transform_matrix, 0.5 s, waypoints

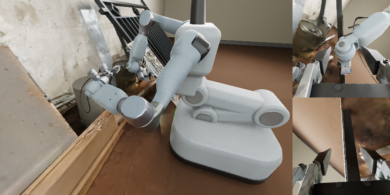R 299 -336 299, -44 -67 -60, 76 7 -64, 59. L 468 39 528, 11 -99 4, -77 -6 64, 59. Camera 0 819 860, 26 -80 -55, -95 -31 0
right matrix: -0.473 0.762 -0.442 0.299 0.739 0.071 -0.670 -0.336 -0.479 -0.644 -0.597 0.299; gripper: 0.059
left matrix: 0.632 -0.767 0.110 0.468 0.102 -0.058 -0.993 0.039 0.768 0.639 0.041 0.528; gripper: 0.059

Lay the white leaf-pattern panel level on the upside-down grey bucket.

right matrix: -0.473 0.762 -0.442 0.297 0.739 0.071 -0.670 -0.320 -0.479 -0.644 -0.597 0.301; gripper: 0.060
left matrix: 0.632 -0.767 0.109 0.468 0.100 -0.059 -0.993 0.039 0.768 0.639 0.039 0.528; gripper: 0.060
